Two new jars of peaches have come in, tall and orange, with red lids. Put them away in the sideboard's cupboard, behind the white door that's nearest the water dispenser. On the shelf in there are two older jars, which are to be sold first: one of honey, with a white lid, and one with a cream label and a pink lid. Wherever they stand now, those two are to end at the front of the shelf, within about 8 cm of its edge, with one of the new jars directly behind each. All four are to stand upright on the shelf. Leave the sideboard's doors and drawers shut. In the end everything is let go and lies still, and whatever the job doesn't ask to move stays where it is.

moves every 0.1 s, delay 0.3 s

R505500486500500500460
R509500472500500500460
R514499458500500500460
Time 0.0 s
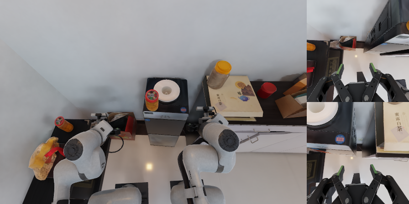C559 R555691321500587549600499502086e543651171 L427692317501587550600497503086e447651167

R514497459502500499474
R519498455504500499489
R523502454504500498500
R527505451503499498500
R522505461503499498500
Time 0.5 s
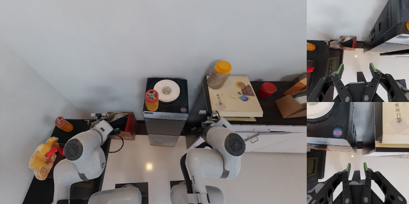C559 R557691314498589546600501502046e542656167 L427692317501587550600497503086e447651167

R527510473503499499500
R533515484503499499500
R541521489
R534518493
R534518501501499499500
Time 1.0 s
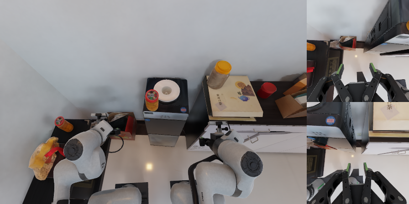C559 R566693301497588547600502502045e538669159 L427692317501587550600497503086e447651167

R536519508500499499500
R541522514
R536520514498499499500
R539521513497499499500
R543520512497499499500
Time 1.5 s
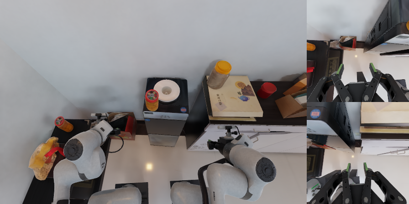C559 R577699300495587548600504504045e538669159 L427692317501587550600497503086e447651167

R549519512497498499500
R543514510497499499500
R545513508498498499500
R546512507498496499500
R550513506499495499500
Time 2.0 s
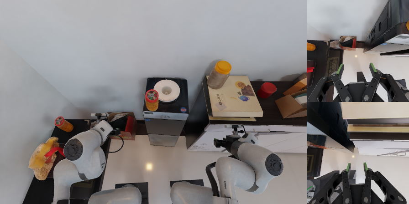C559 R590708304492588548600507505045e543660164 L427692317501587550600497503086e447651167

R542510505499496499500
R543509502499495499500
R545508498499494499500
R549508494499493499500
R542506494499495499500
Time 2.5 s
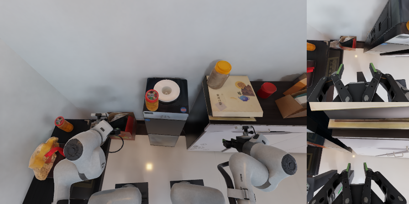C559 R604714304488587547599509509045e549652170 L427692317501587550600497503086e447651167

R542505490499494499500
R541504485499493499500
R545504481500492499500
R538502483500493499500
R538505483501493499500
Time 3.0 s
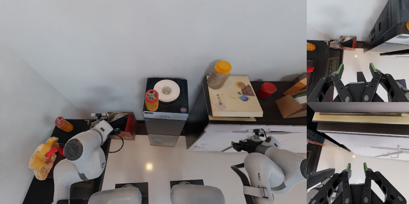C559 R618717301484586548598510515045e557650173 L427692317501587550600497503086e447651167

R539507483502494499500
R542510481503493499500
R535509485502495499500
R535513486503496499500
R534517488505497499500
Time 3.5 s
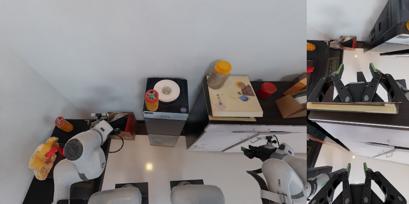C559 R632720293480584551597510522045e562652173 L427692317501587550600497503086e447651167

R537521488508497499500
R531517492507498498500
R530520496510500498500
R528522500513501498500
R529526502516502499500
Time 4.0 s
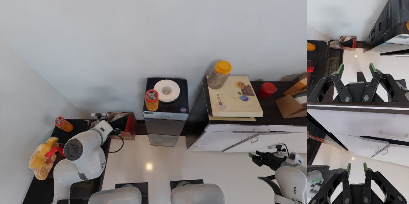C559 R644728286478581555596510525045e568655173 L427692317501587550600497503086e447651167

R523520504515502500500
R522522507517503500500
R522524510519504500500
R524529511520505499500
R519523511518504499500
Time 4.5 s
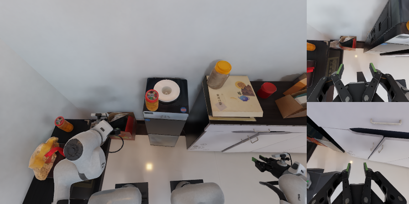C559 R654740282480575563597507522045e574661171 L427692317501587550600497503086e447651167

R519524513518505499500
R521525514519506499500
R523528513520506499500
R520522512517505499500
R520519513517505499500
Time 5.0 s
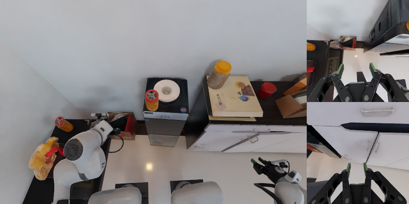C559 R660752282485564575599504516045e578675165 L427692317501587550600497503086e447651167

R519514513515505498500
R518512512514504498500
R517510511512504498500
R515508510511503498500
R514505510509503498500
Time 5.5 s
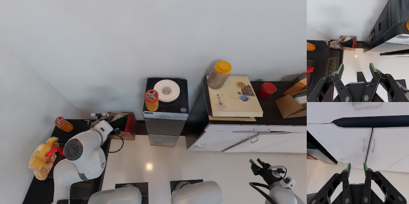C559 R665763282490552585599503510045e580690162 L427692317501587550600497503086e447651167

R513504510508503498500e505524501
R513503510507502497500e506519502
R512503510507502498500
R511501510508502498500
R511498509508502499500
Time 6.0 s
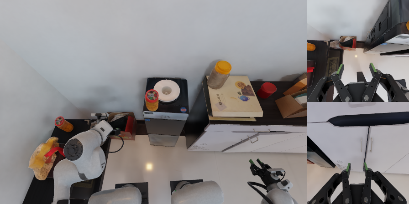C559 R668769283493545589600502507045e581699161 L427692317501587550600497503086e447651167

R509496509508502499500e504512502
R508494509507502499500e503510501
R508493509506502499500
R507493509504502499500
R506493508504501499500
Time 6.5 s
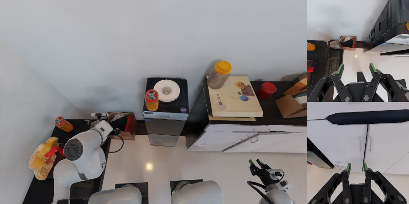C559 R669771283494543590600501506045e582701161 L427692317501587550600497503086e447651167

R505494507504501499500
R504494506504501499500
R504495504503501500500
R502496502
R501498500
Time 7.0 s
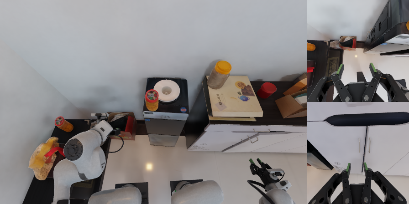C559 R670771285495541591600500505045e583701162 L427692317501587550600497503086e447651167

hold
hold
R498499498
R498499498
R498500498
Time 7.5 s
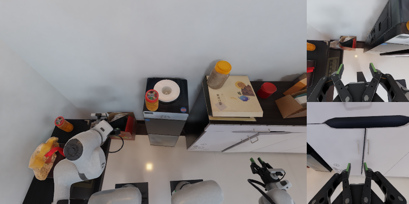C559 R671770286496538592600500504045e583704162 L427692317501587550600497503086e447651167

R498500498
R498500498
R498500498
R498500498
R499504513502499500500
R499507528504498500500
R501510542506497500500
R502510539506497500500e527515518
R506513543507498500500e531518522
R509516545507498500500
R509516541505499500500
R509515541505500500500
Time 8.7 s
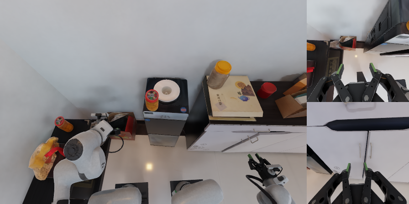C559 R669770294493534594600501508045e587707164 L427692317501587550600497503086e447651167

R508515541505500500500e527515525
R507512530504501499500e522506521
R506513527
R506513524
R504512523500501499500
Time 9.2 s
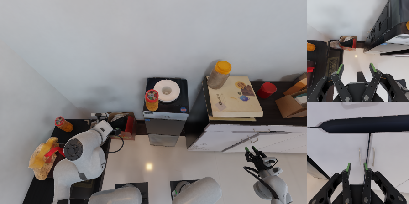C559 R670773308489527596599501511045e596712171 L427692317501587550600497503086e447651167

R504510518e516494516
R504510517e516493516
R505511515
R504513513496500498500
R503512512496500498500
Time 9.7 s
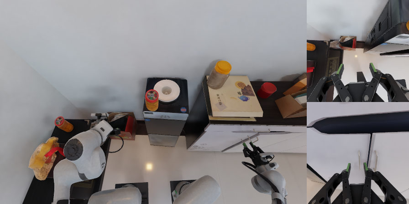C559 R670774315489523597599502511045e601712176 L427692317501587550600497503086e447651167

R503511512496500498500
R503511512496501498500e514485515
R503511511496501498500e514484515
R503512508496500497500
R503512504494500497500
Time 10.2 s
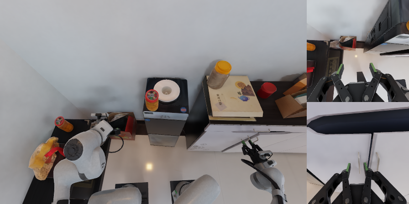C559 R670775319489522597599502511045e604712179 L427692317501587550600497503086e447651167

R504510500494500497500
R503509499494500498500
R503509499494500498500
R502509499494499498500
R502508500494499498500
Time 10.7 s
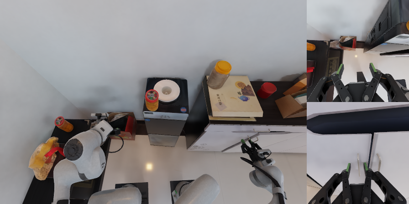C559 R670776322490520597600502510045e605712181 L427692317501587550600497503086e447651167

R501505500495499498500
R501503500497499499500
hold
hold
hold
